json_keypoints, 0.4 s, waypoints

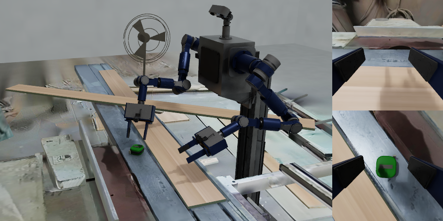R 508 15 96, 28 37 -88, 80 -60 0, 85. L 389 392 149, 92 -1 -39, -1 -100 2, 86. Camera 950 1673 865, -32 -88 -34, -94 35 0
{"right": {"points": [474.0, -29.6, 202.3, 465.6, 46.9, 96.2, 549.7, -16.5, 96.1]}, "left": {"points": [278.1, 393.3, 195.7, 388.3, 338.8, 149.7, 388.9, 444.8, 147.8]}}

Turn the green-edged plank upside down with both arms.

{"right": {"points": [469.4, -34.6, 204.1, 475.0, 30.2, 97.0, 532.9, -14.1, 97.9]}, "left": {"points": [279.4, 387.9, 196.3, 389.6, 333.4, 150.5, 390.1, 439.4, 148.4]}}
